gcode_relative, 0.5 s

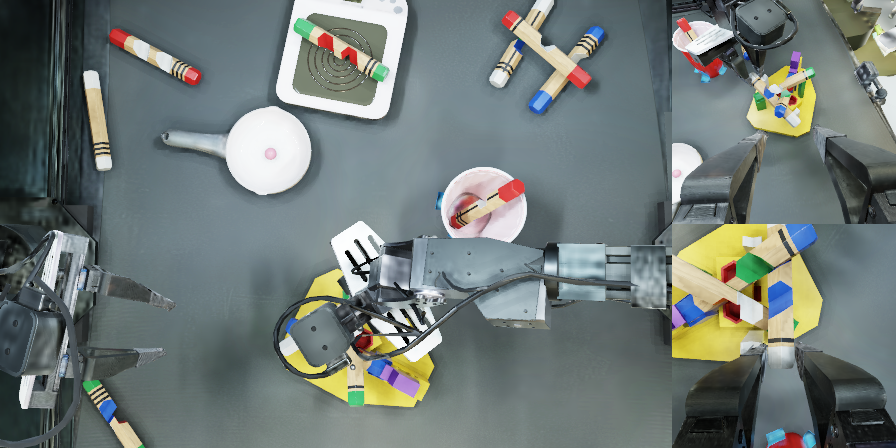R -31 6 105, -18 31 -93, 83 55 2, 19. L -52 200 259, -16 -83 -53, -98 19 0, 35. Camera 7 -5 863, 7 6 -100, 0 -100 -6

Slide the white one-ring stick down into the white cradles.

T1 G91 G1 X-4.0 Y-8.2 Z-2.2 A0.0 B0.4 C-0.5 S0.0
T2 G91 G1 X-0.4 Y0.1 Z-0.1 A-0.1 B0.1 C-0.1 S36.2
